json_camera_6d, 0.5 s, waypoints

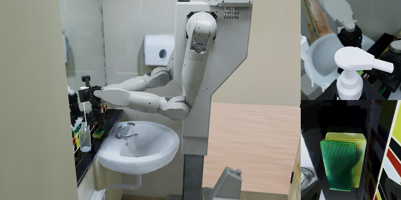R -351 173 1991, -7 85 52, -98 -14 11, 78. L -375 -24 1700, -50 4 87, 85 -16 50, 29. Base. Camera 911, 0 -94 -34
{"right": {"position": [-0.351, 0.173, 1.991], "rotation": [-0.169, 0.501, -0.849, -0.984, -0.143, 0.111], "gripper": 0.078}, "left": {"position": [-0.375, -0.024, 1.700], "rotation": [-0.160, -0.986, -0.052, 0.853, -0.165, 0.495], "gripper": 0.029}, "base": [0.000, 0.000, 0.000]}

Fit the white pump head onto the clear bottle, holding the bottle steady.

{"right": {"position": [-0.336, 0.137, 1.968], "rotation": [-0.260, 0.291, -0.921, -0.946, -0.267, 0.183], "gripper": 0.090}, "left": {"position": [-0.389, -0.041, 1.711], "rotation": [-0.137, -0.983, -0.121, 0.858, -0.179, 0.481], "gripper": 0.014}, "base": [0.000, 0.000, 0.000]}
